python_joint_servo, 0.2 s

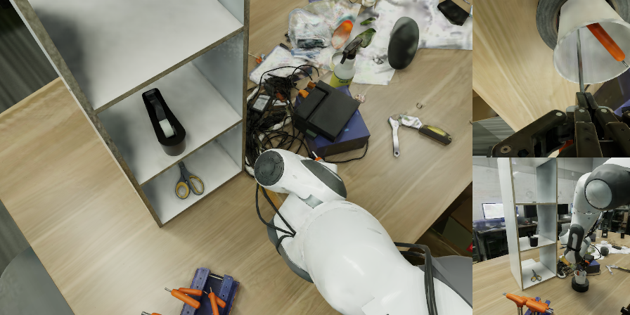R joints 34 40 -44 -122 -13 150 107, 541 -189 158, -8 -53 -84, 99 -14 -1, 5. Camera 361 236 1115, 35 -28 -89, -63 -78 -1
arm.servo_j([0.591, 0.706, -0.759, -2.135, -0.233, 2.616, 1.862])
arm.gripper.move(0.005)

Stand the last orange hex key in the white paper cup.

arm.servo_j([0.559, 0.749, -0.725, -2.095, -0.194, 2.618, 1.878])
arm.gripper.move(0.000)
